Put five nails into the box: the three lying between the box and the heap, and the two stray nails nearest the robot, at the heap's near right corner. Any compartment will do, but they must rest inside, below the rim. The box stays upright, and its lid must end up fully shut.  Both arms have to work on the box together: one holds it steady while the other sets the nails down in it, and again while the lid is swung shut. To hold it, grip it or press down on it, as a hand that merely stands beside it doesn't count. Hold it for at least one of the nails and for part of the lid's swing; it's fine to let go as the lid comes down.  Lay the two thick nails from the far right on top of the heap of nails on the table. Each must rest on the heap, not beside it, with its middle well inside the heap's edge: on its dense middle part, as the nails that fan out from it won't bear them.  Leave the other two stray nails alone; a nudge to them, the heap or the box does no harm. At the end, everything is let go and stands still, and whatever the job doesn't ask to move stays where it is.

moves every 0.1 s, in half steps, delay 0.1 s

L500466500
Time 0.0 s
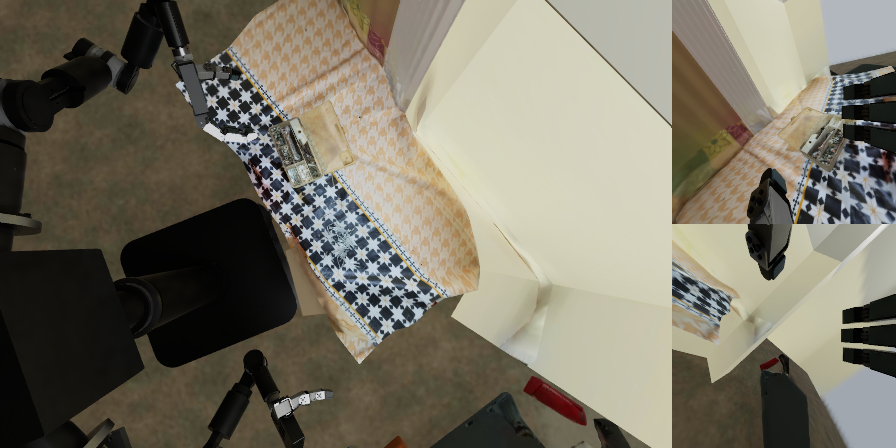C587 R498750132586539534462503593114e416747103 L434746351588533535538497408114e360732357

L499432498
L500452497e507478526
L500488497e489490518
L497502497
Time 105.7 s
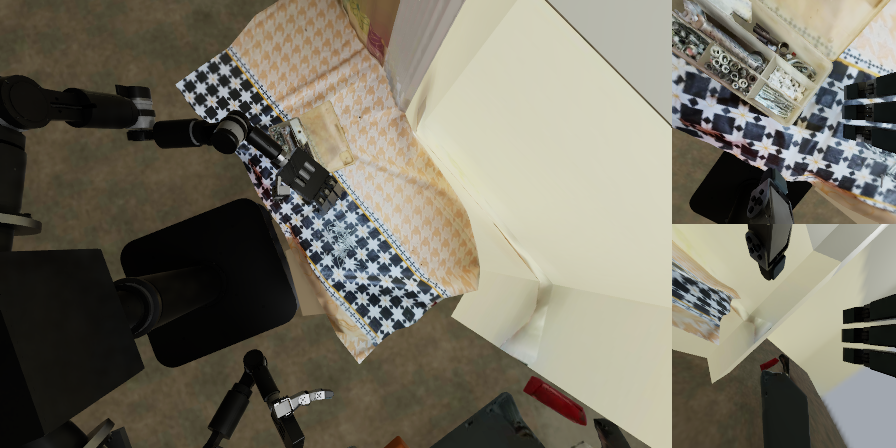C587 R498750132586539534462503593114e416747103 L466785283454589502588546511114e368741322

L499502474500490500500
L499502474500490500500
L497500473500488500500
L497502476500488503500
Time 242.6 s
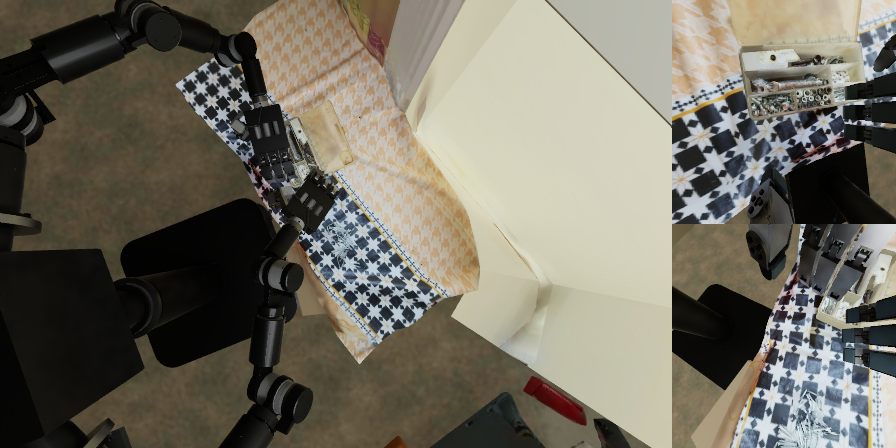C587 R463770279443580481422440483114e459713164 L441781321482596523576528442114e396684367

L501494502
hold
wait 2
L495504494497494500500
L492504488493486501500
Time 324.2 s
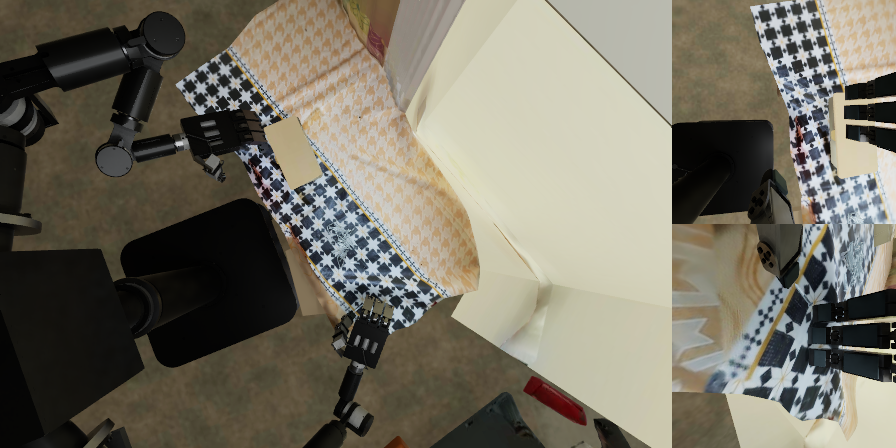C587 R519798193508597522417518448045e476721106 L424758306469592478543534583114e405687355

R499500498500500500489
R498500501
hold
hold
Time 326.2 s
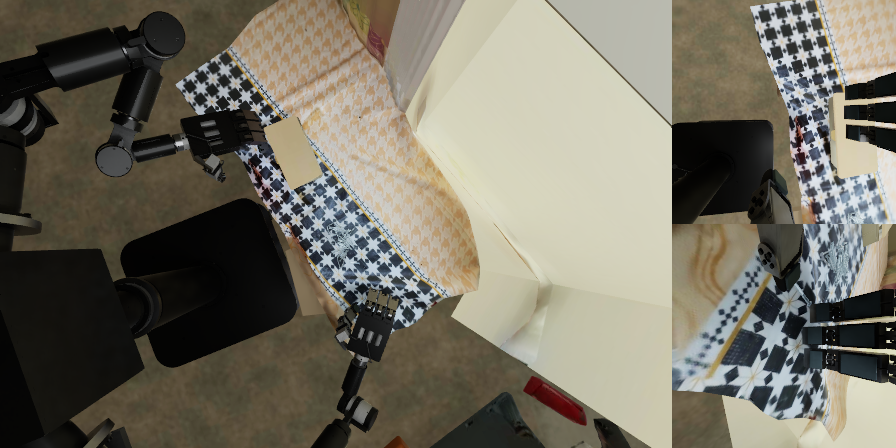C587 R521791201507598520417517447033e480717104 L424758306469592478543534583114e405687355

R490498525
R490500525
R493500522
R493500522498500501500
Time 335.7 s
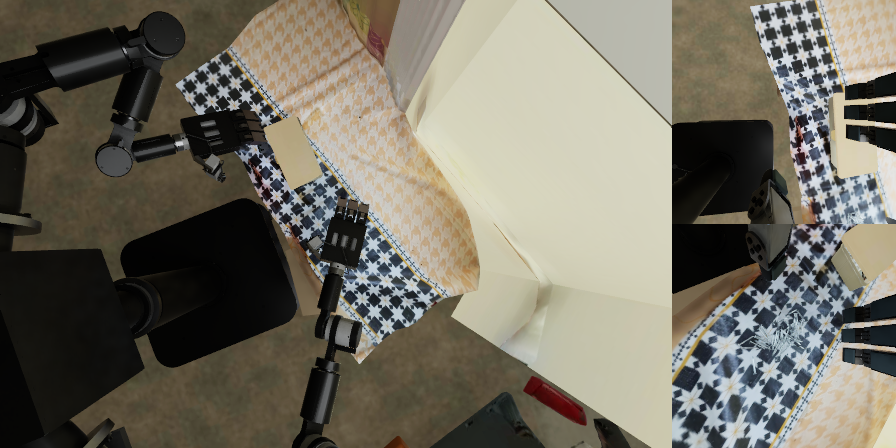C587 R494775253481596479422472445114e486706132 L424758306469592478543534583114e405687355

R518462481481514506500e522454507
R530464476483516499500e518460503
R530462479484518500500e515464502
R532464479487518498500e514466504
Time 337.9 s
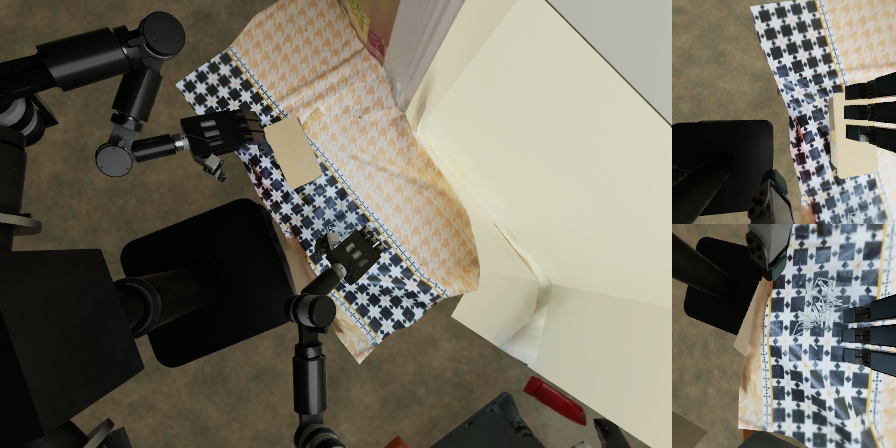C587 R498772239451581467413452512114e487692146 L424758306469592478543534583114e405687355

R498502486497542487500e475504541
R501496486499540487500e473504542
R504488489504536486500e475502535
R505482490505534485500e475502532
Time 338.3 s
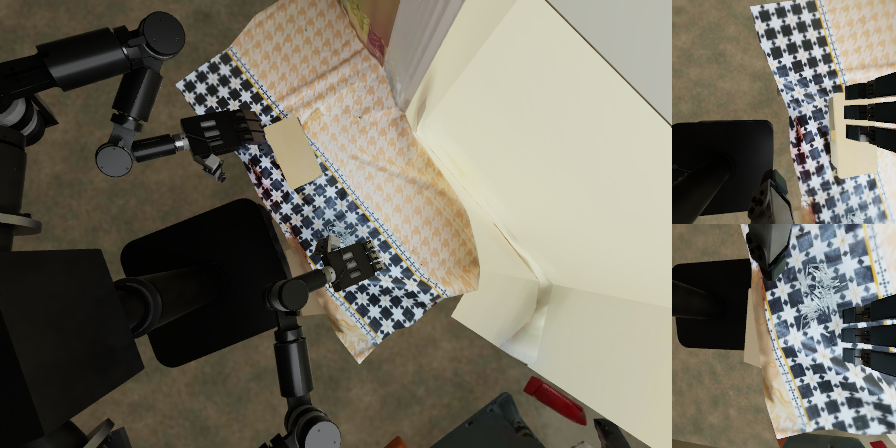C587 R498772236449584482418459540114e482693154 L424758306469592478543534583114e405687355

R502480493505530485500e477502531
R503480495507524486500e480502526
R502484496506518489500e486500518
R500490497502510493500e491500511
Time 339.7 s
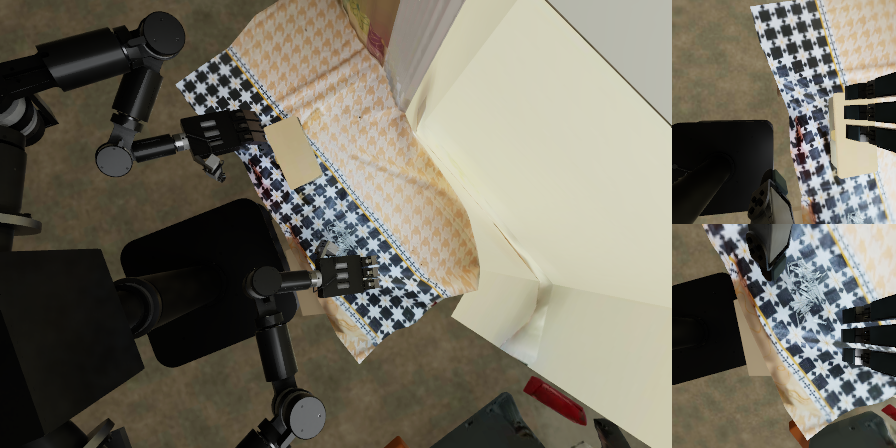C587 R497773234458591499425466557114e475696161 L424758306469592478543534583114e405687355

R494520500
R494518500503500500500
R493524501
R493528498
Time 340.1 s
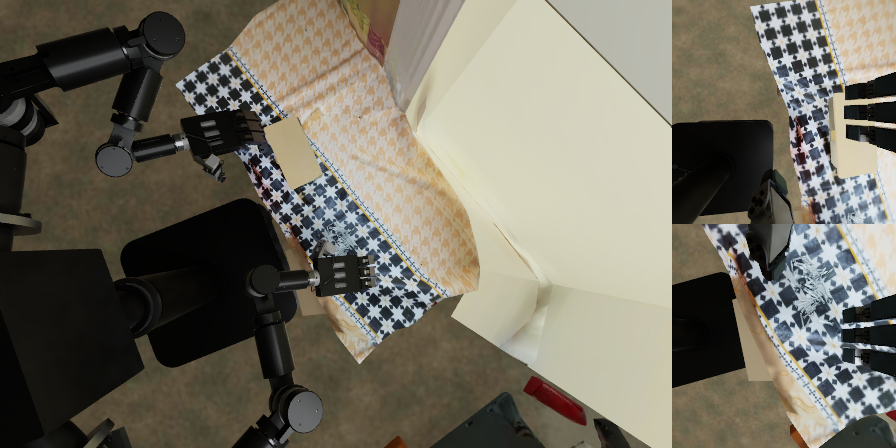C587 R496777234458591500425465557114e473699162 L424758306469592478543534583114e405687355

R492526499
R490526501
R493518501
R492518499
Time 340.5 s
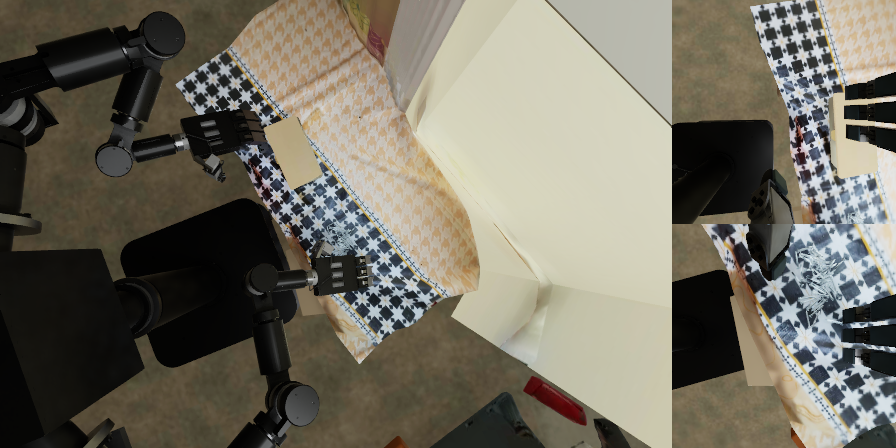C587 R495783234458591500425465557114e471702162 L424758306469592478543534583114e405687355

R490524498
R490526498
R492518499
R494508500
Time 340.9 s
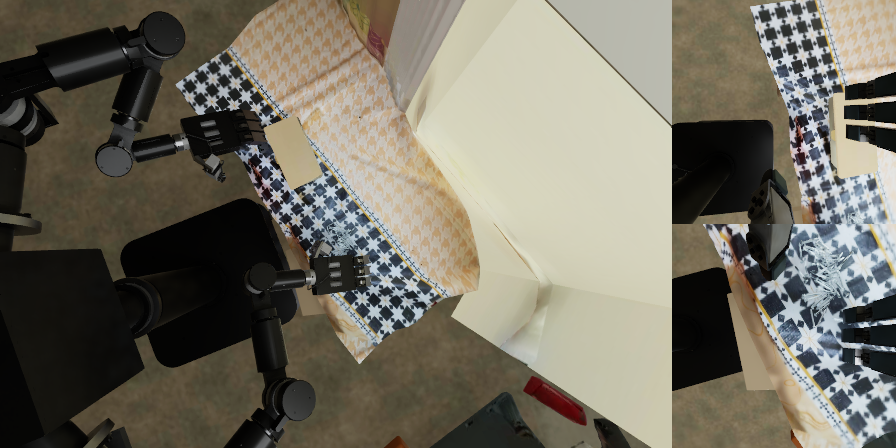C587 R494786234459591500425466557114e469704162 L424758306469592478543534583114e405687355

R497504500
R499502487500494500500
R500500476500488500500
R504502478498490501500
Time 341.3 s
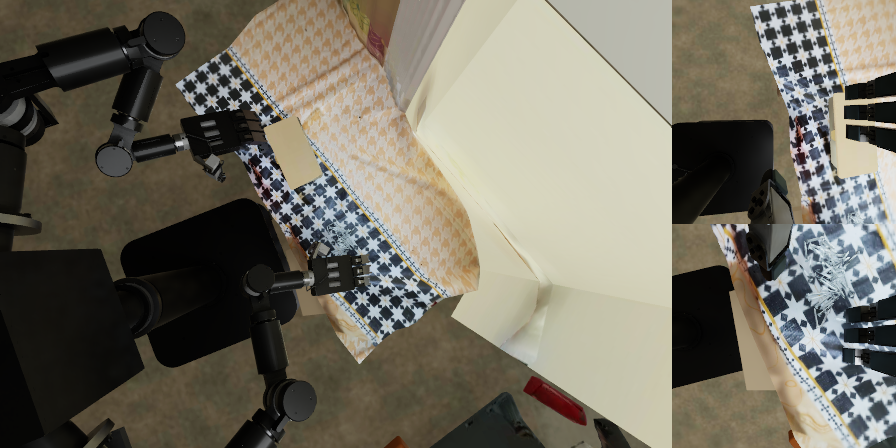C587 R492787233458591499422465553114e471704160 L424758306469592478543534583114e405687355

R507502475498490501500
R505500472500486500500
R504502475500490500500
R506502476500490500500
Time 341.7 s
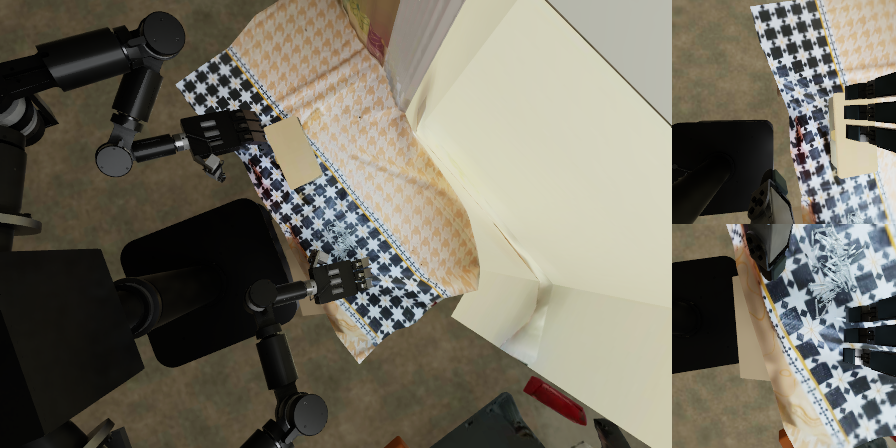C587 R493787228458591495419465547114e477704153 L424758306469592478543534583114e405687355

R507502472499486498500
R507502475499490498500
R507500475500490500500
R507500472498488501500
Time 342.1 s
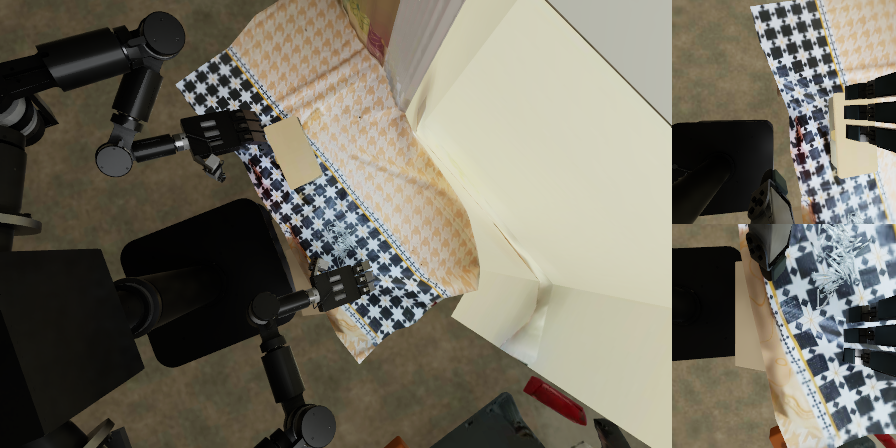C587 R494787223459591492415465539114e481703147 L424758306469592478543534583114e405687355

R507502475497490500500
R507502478500490500500
R509502474500488500500
R509500471500486500500
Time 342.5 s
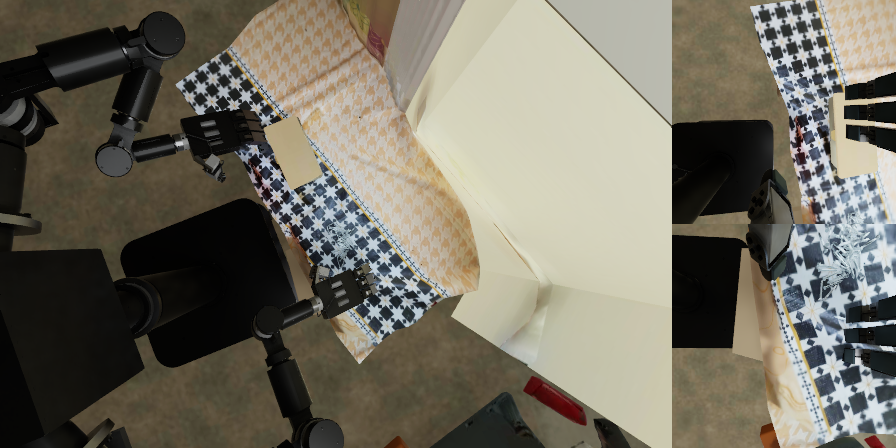C587 R495787219460591488412465532114e486700140 L424758306469592478543534583114e405687355

R510500469500486500500
R510502469499488498500
R505502482499492498500
R507500481500492500500
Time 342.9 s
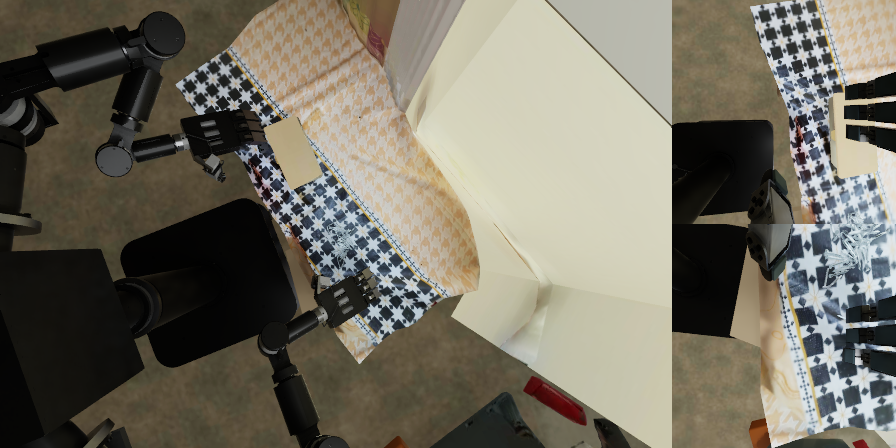C587 R496787213462591484409466523114e491697132 L424758306469592478543534583114e405687355

R509500474500488500500
R512502471499488498500
R510502472498488501500
R510500472498486501500
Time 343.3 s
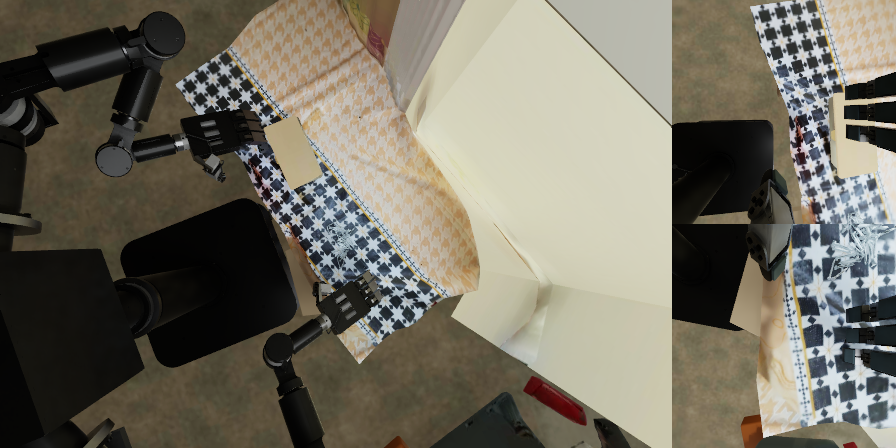C587 R498787208463591481407466515114e493695126 L424758306469592478543534583114e405687355

R507500481499492498500
R507502481500492500500
R509500476500488500500
R511500477499490498500
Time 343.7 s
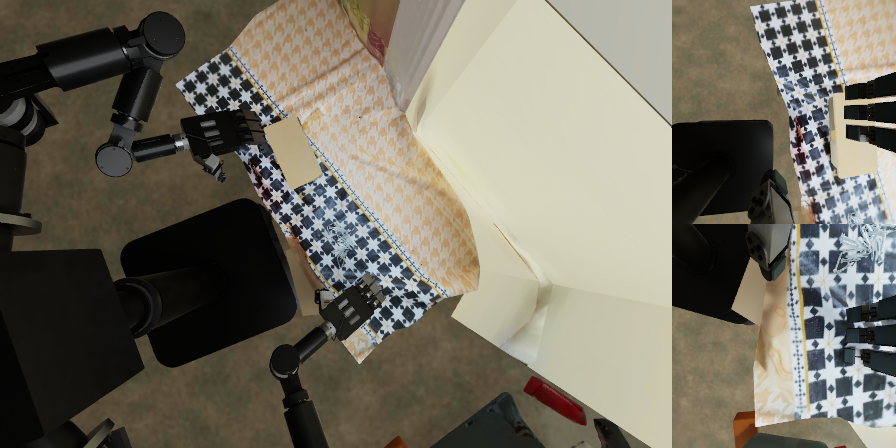C587 R499787204465591478406466508114e495692120 L424758306469592478543534583114e405687355

R510502478500490500500
R510502475500488500500
R509500476500490500500
R511500477500488500500
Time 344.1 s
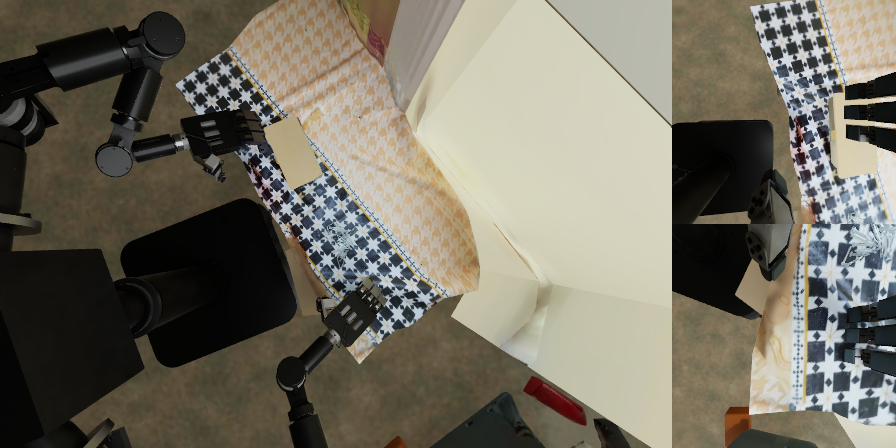C587 R501787199467591475406466499114e497688113 L424758306469592478543534583114e405687355

R512500474499486498500
R511500477499490498500
R511500479500490500500
R512500474500488500500
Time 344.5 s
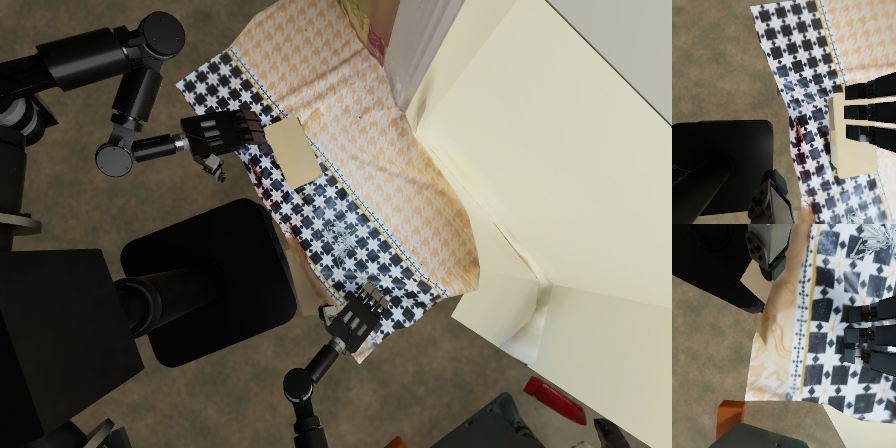C587 R503787194470591472406466490114e497686106 L424758306469592478543534583114e405687355

R510500478500490500500
R510500478500490500500
R513500475500486500500
R513502478499490498500
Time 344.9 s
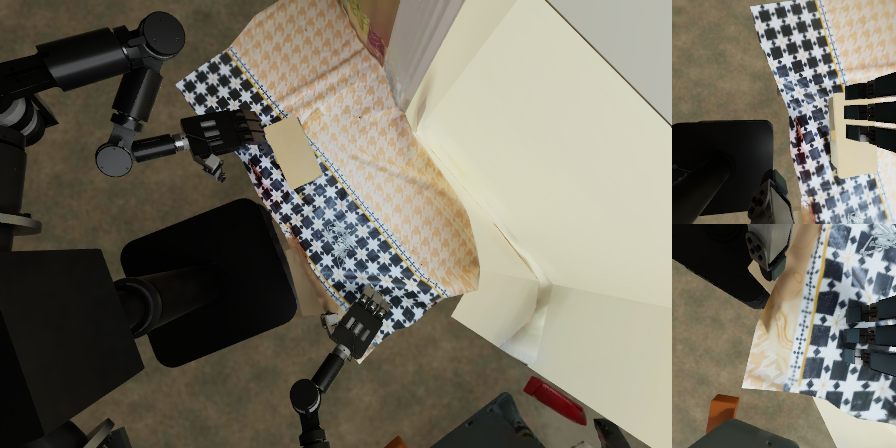C587 R505787189472591470408466482114e497683100 L424758306469592478543534583114e405687355

R513502478499490498500
R511500477500486500500
R511500479500490500500
R513500478500490500500
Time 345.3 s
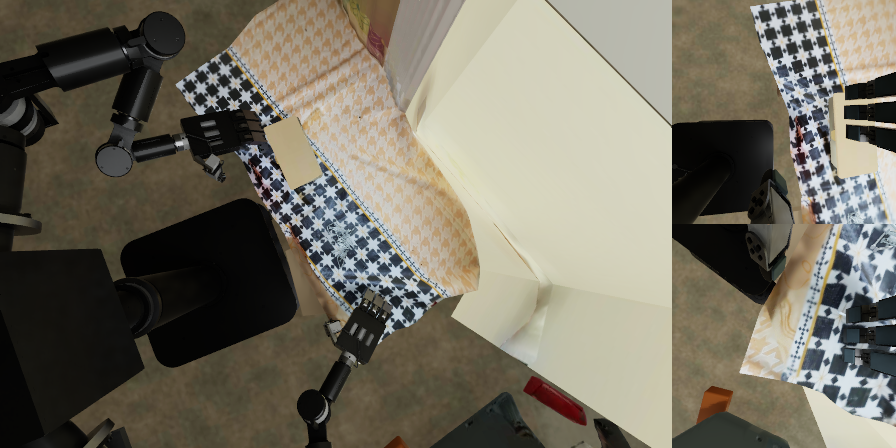C587 R507787186475591468409466475114e496681095 L424758306469592478543534583114e405687355

R513500475499486498500
R511502479499490498500
R511502479500490500500
R516500475500486500500
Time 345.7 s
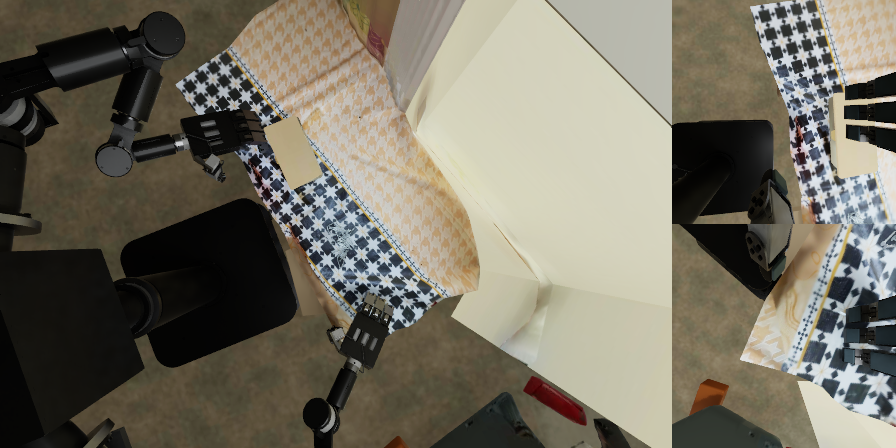C587 R510787181478591466412466468114e495680090 L424758306469592478543534583114e405687355

R513500478499488498500
R509496489
R508490501
R507478502
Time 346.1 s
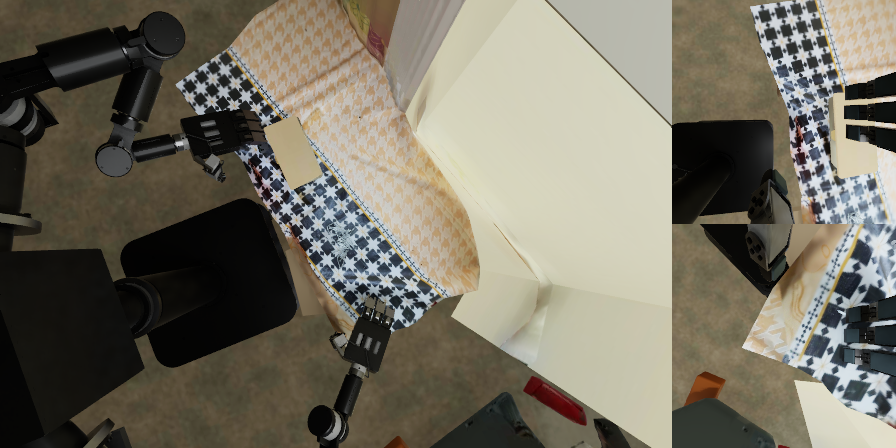C587 R512787178480591464414466462114e494680086 L424758306469592478543534583114e405687355

R507468502
R507448502500500500483
R503434500500502500483
R501428502501502502486
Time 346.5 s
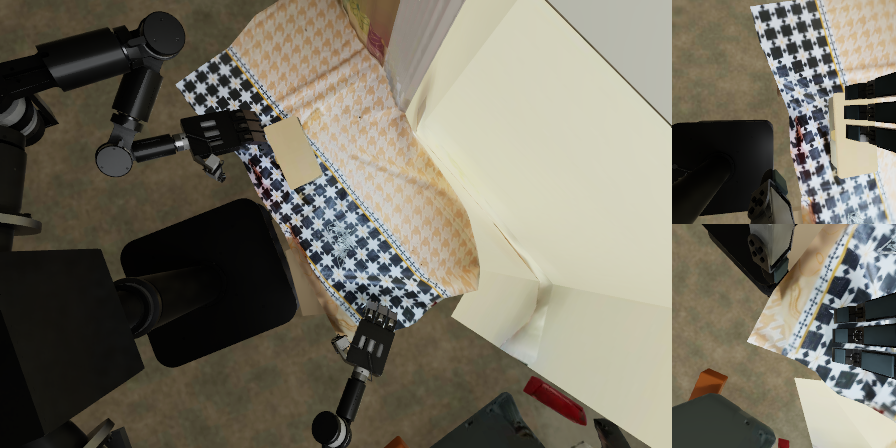C587 R513779178481591463414466463097e495673085 L424758306469592478543534583114e405687355

R501428502501500502483
R503458503
R503488503
hold
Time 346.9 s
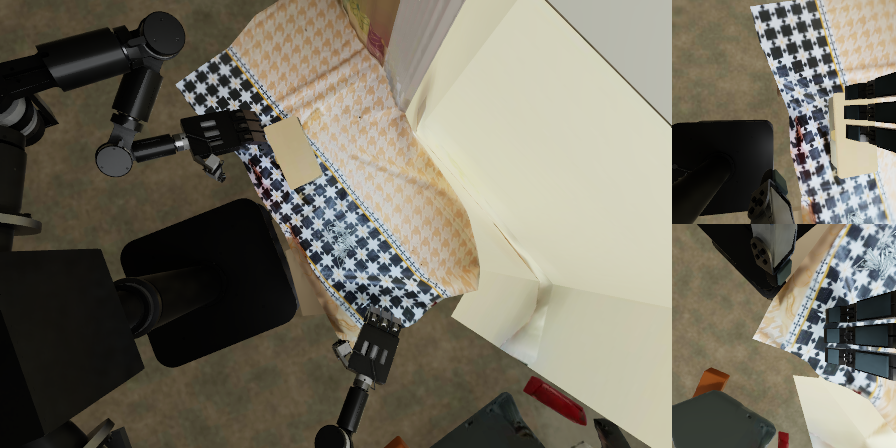C587 R514767178480591464413466463081e495664083 L424758306469592478543534583114e405687355

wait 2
R497502500e501500502
R493508498498500501500e501502502
R489514496496498501500e501508502
R481522493494496505500e500512503
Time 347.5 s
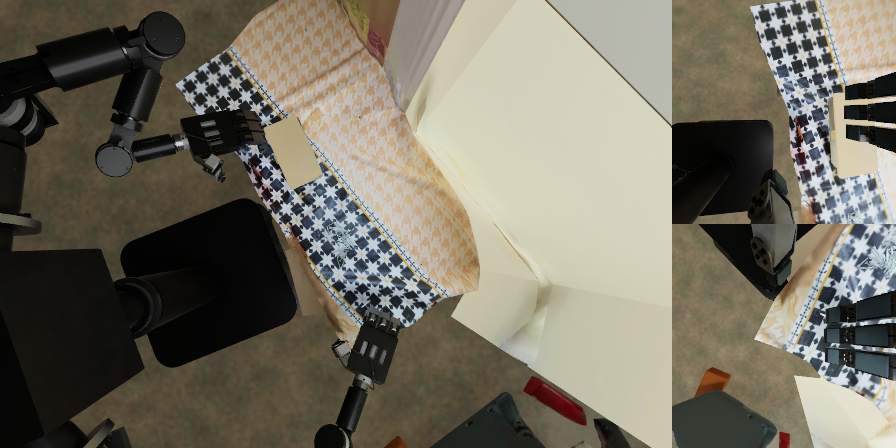C587 R513769177480591463414466463081e495664083 L424758306469592478543534583114e405687355

R472526493494496508500e500514503
R468530494494494508500e501518504
R461532495494492508500e501520504
R455534494494490508500e501524504
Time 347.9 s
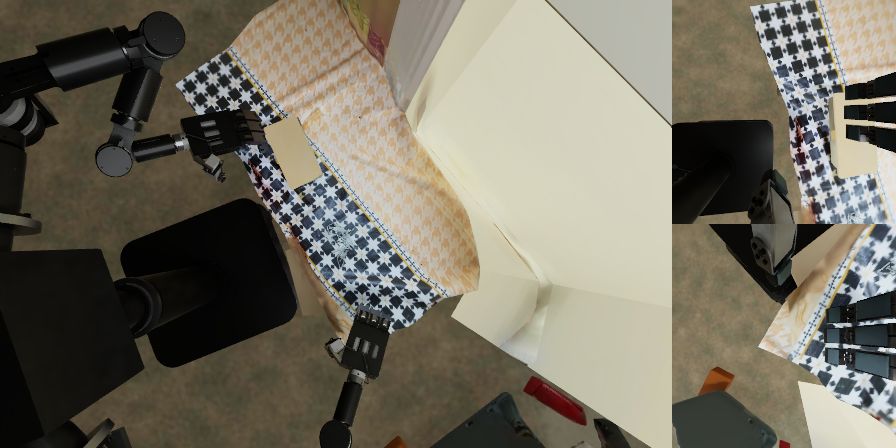C587 R507774176478588457417460460081e495668084 L424758306469592478543534583114e405687355

R451534498495490512500e498526504
R446532502498490513500e498528504
R442526506501490513500e497530503
R446524508501488510500e496532501
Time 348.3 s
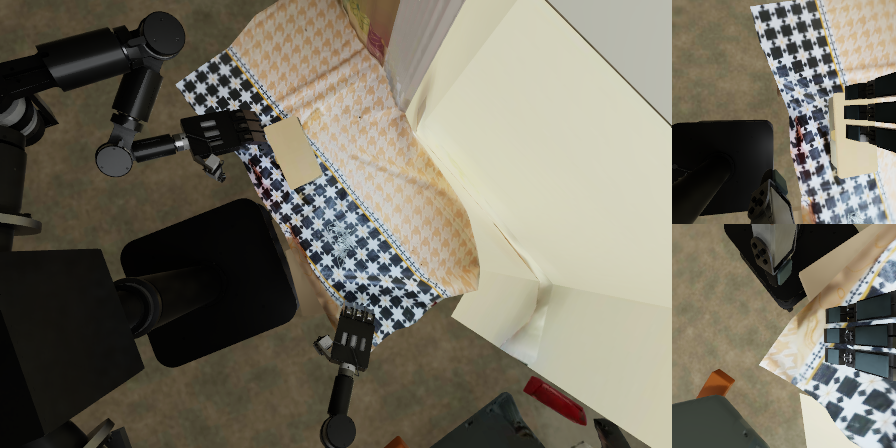C587 R496781176476585453424453455081e495673085 L424758306469592478543534583114e405687355

R444520515505488512500e494534502
R446514521508490512500e493534501
R455510524511490509500e493534501
R464504529514492507500e492534499
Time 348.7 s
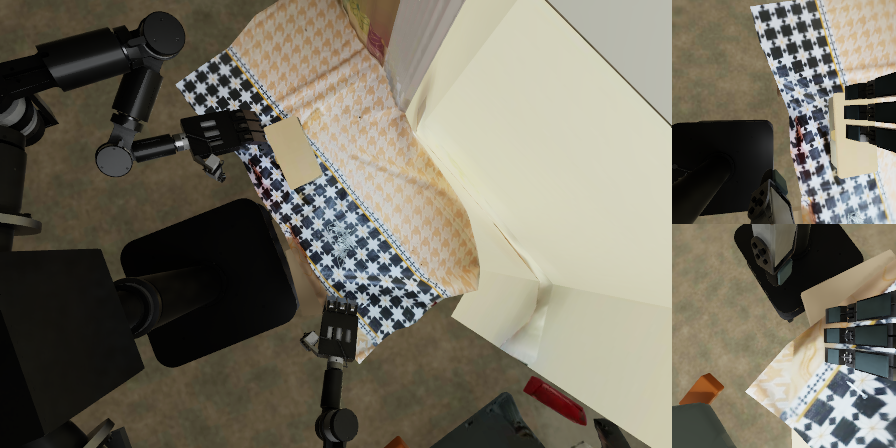C587 R484785181475586455433451444081e493681085 L424758306469592478543534583114e405687355

R472500532517496504500e492530499
R479496537518500505500e493530501
R489488542521506506500e492530499
R506490537520506498500e489530496
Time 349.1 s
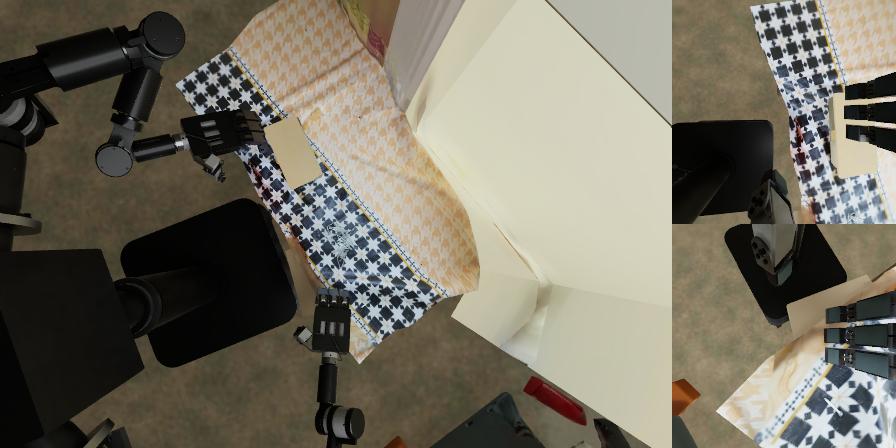C587 R482784189477592467434460436081e491688084 L424758306469592478543534583114e405687355

R516488534518510500500e488530495
R531490529517512493500e486528493
R541492522516516491500e486526493
R549494516515520492500e486524493
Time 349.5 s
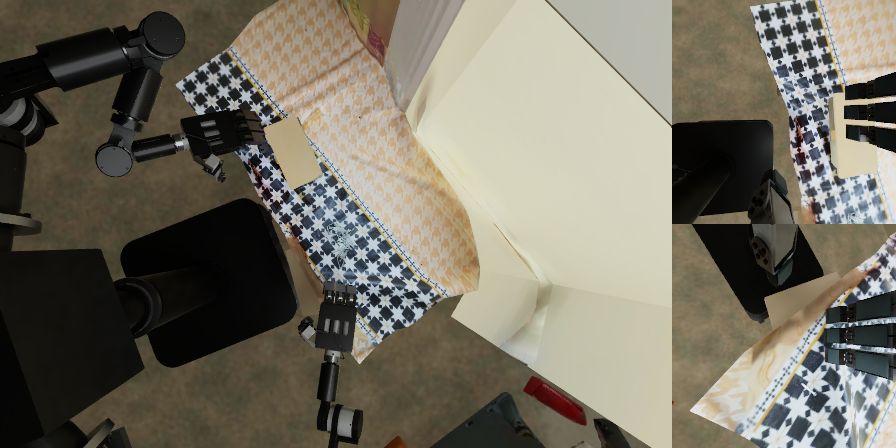C587 R488781195480596480428471437081e489694084 L424758306469592478543534583114e405687355

R556496509512522489500e486524493
R559498501509522489500e486522493
R561500494508522491500e488518492
R560502487505520490500e488516492
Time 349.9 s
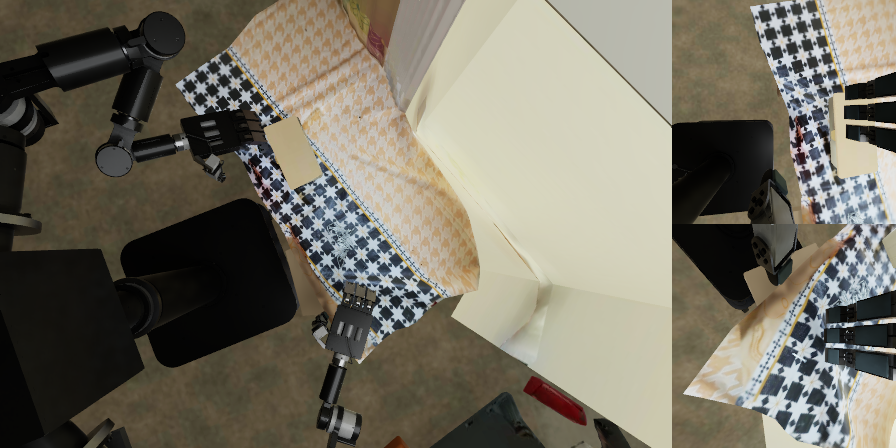C587 R501780197487599491416484448081e486698082 L424758306469592478543534583114e405687355

R555504484502520490500e489514494
R549506480502518490500e490512495
R542504481502516493500e492510494
R534504484500512494500e493508495
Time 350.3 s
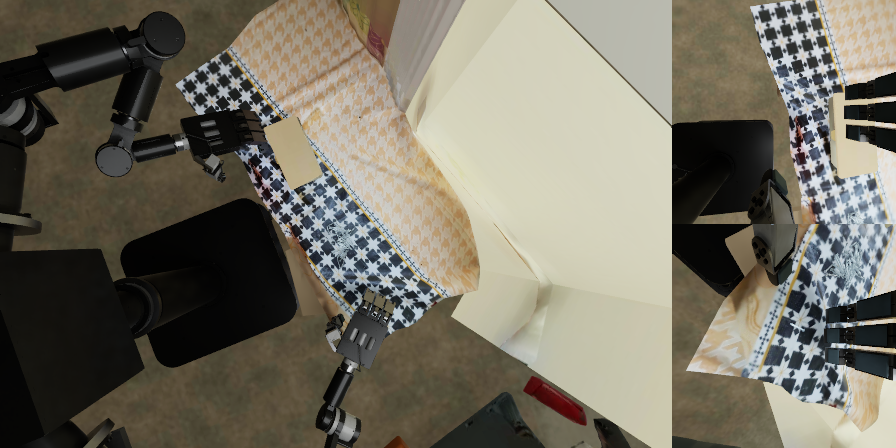C587 R515781192495600495408494462081e484701081 L424758306469592478543534583114e405687355

R521506487500508497500e495506497
R512504492e497504497
Re499500498
hold
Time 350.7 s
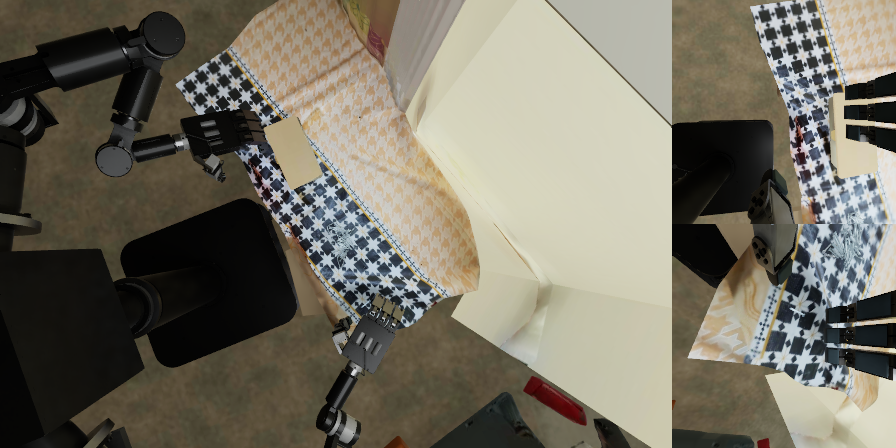C587 R519781191497600495406495466081e483702080 L424758306469592478543534583114e405687355

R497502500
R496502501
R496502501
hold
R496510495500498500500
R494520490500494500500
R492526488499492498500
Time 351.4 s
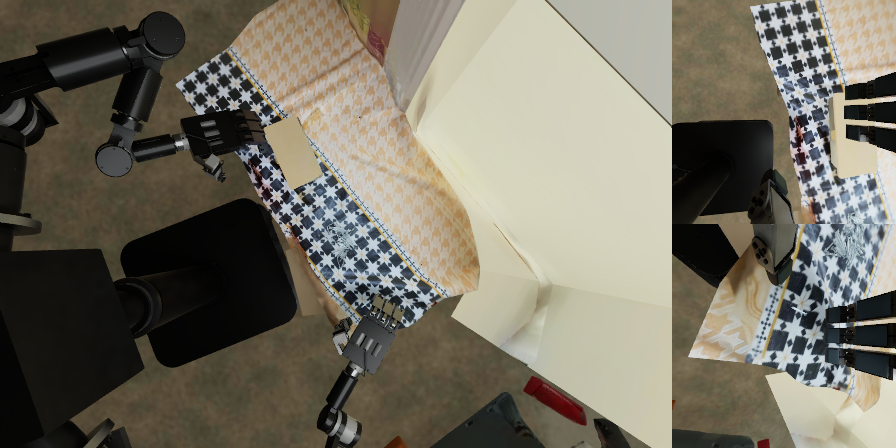C587 R518783189496600495407495465081e483702080 L424758306469592478543534583114e405687355

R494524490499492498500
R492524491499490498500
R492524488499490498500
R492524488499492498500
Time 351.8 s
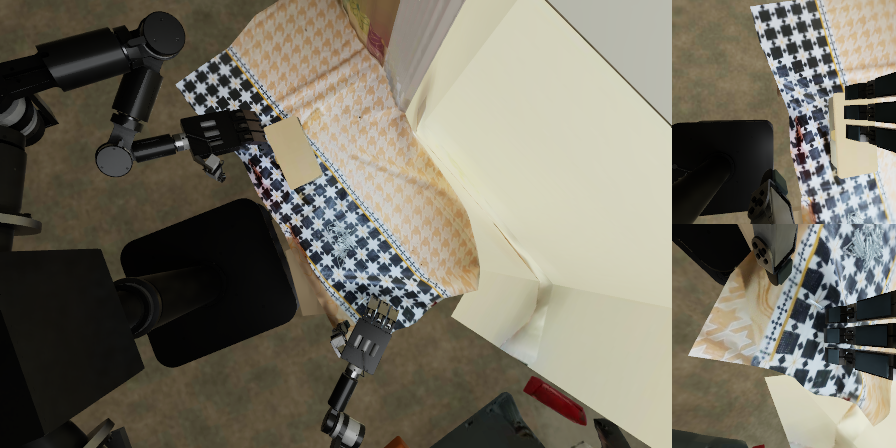C587 R517789187497600494409494459081e483703081 L424758306469592478543534583114e405687355

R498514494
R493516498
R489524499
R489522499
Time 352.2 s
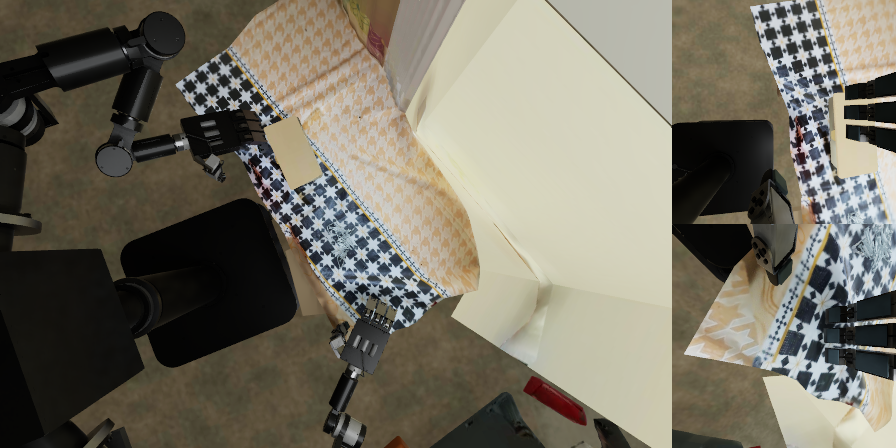C587 R516792186499600494410496457081e483704082 L424758306469592478543534583114e405687355

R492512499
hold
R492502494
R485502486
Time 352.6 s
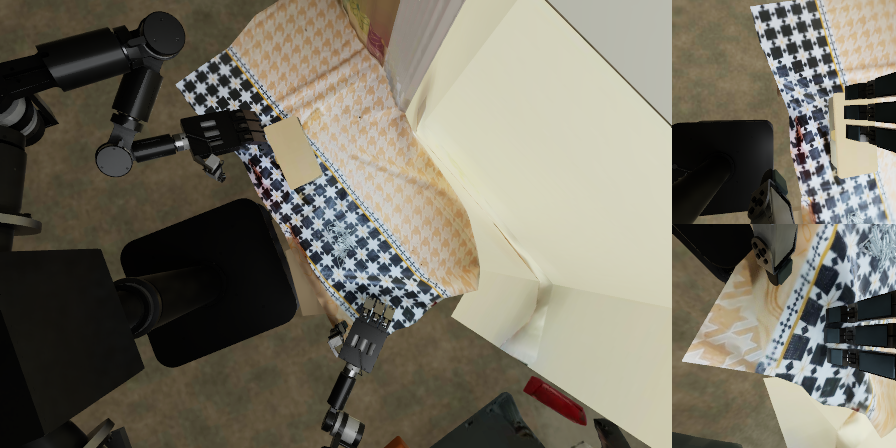C587 R515794186498600494410496456081e482705083 L424758306469592478543534583114e405687355

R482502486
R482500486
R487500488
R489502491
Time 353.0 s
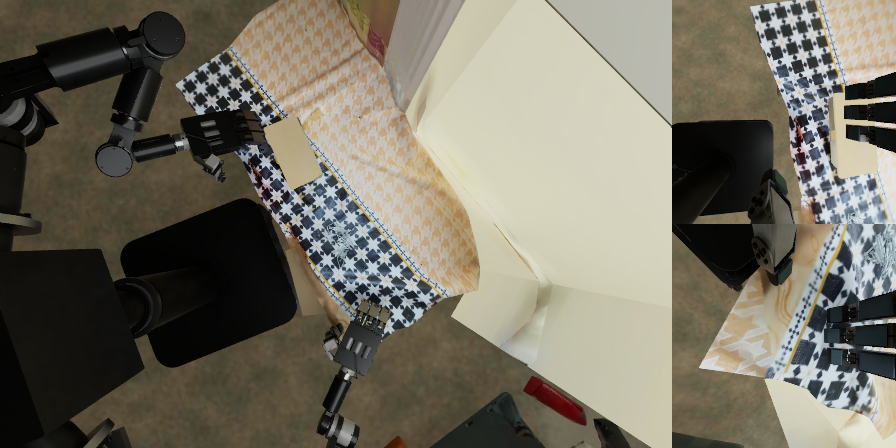C587 R511794183498600494410496456081e482705081 L424758306469592478543534583114e405687355

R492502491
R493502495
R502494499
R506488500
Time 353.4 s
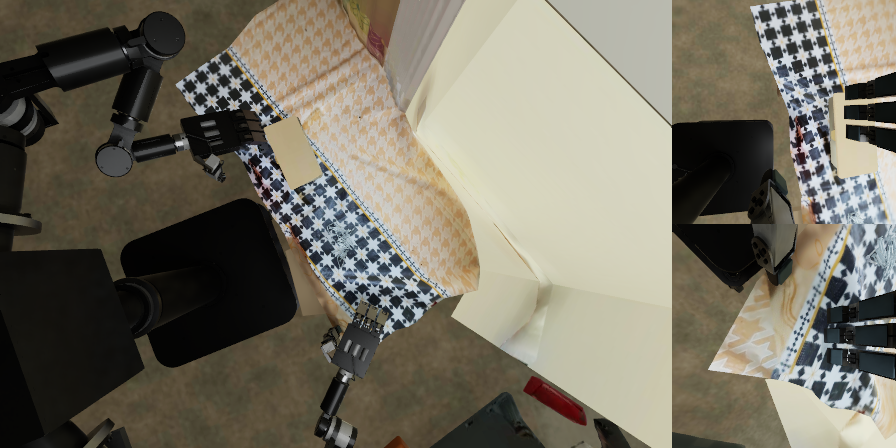C587 R510794182498600494410495456081e481704079 L424758306469592478543534583114e405687355

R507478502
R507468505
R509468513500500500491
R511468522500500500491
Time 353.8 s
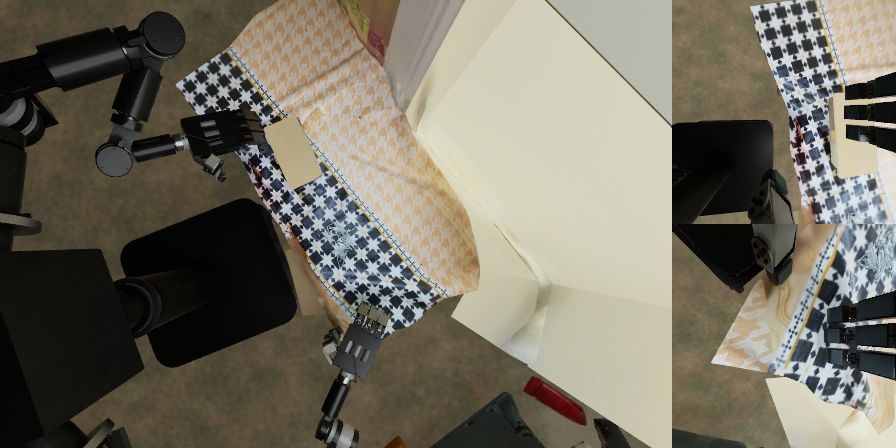C587 R511789183497600493410495456076e482701078 L424758306469592478543534583114e405687355

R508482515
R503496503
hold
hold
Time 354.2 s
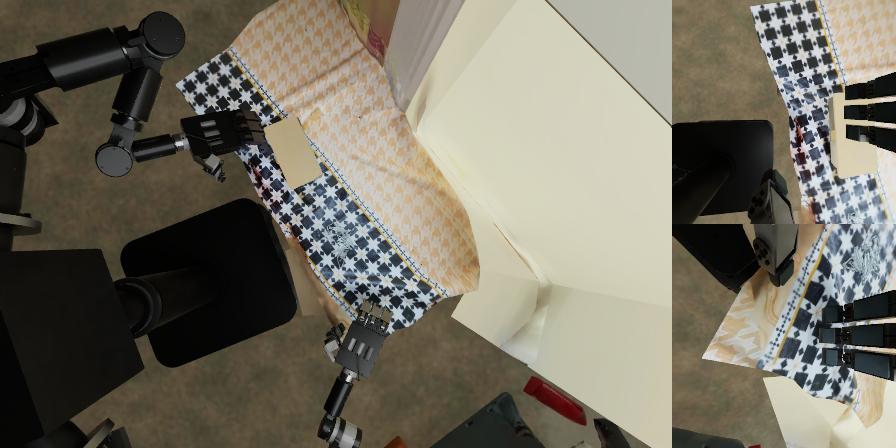C587 R512785186498600494410495456071e483700078 L424758306469592478543534583114e405687355

hold
R500482500500500500522
R500464500500500500522
R500460500501500502528
R502460499500500500521
R503478500500500500506
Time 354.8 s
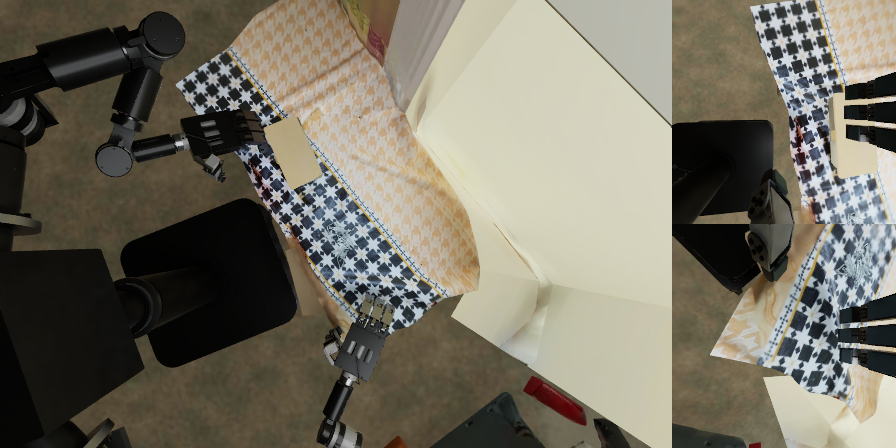C587 R512778185498600493411495456114e483696075 L424758306469592478543534583114e405687355

R502496499
hold
hold
hold
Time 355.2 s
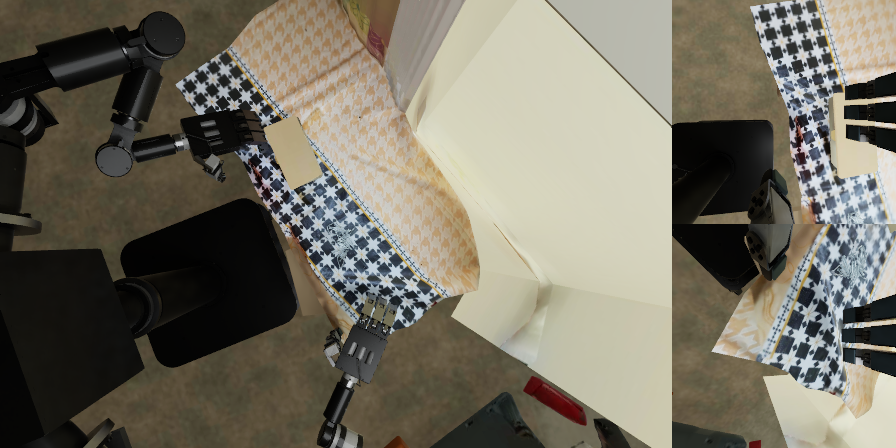C587 R512777185497600494410495456114e483695074 L424758306469592478543534583114e405687355

R494500502498498501500e500500500
R477504513497494505500e501502504
R453508523495488510500e504504507
R436510527493482514500e505504512
R427512529489480515500e506504516
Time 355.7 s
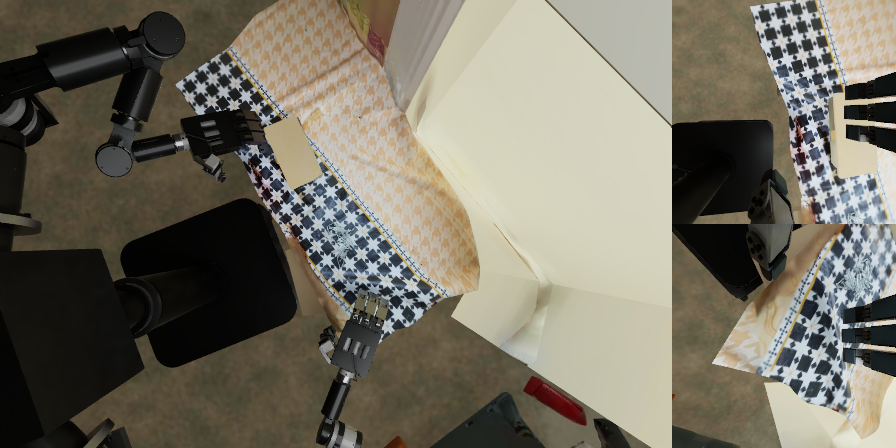C587 R503779188490599490415486449114e484696076 L424758306469592478543534583114e405687355

R426514525483480515500e507506517
R428514521481482514500e507506520
R444514515480486510500e507506520
R460510512478492506500e509506522
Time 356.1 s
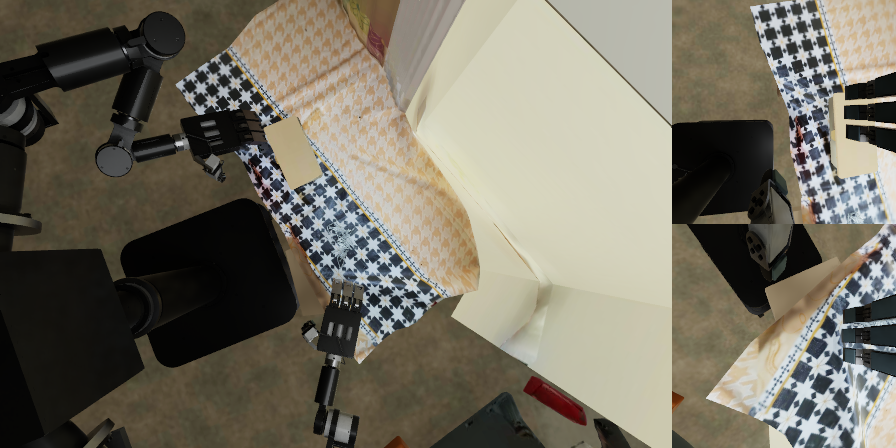C587 R489782193481595477424471442114e485697079 L424758306469592478543534583114e405687355

R481506509479498500500e507506523
R494498511482504500500e510504523
R513494512483510496500e511500525
R539486514488512486500e510500523
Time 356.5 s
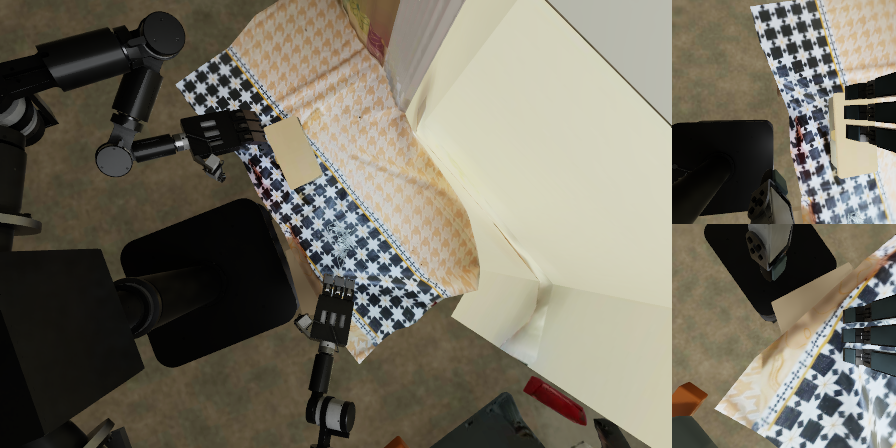C587 R485782195478590463425460448114e487698084 L424758306469592478543534583114e405687355

R539478517494516490500e507500520
R540474518496518490500e506502519
R537476518498516491500e506502516
R529480515500512494500e505500512
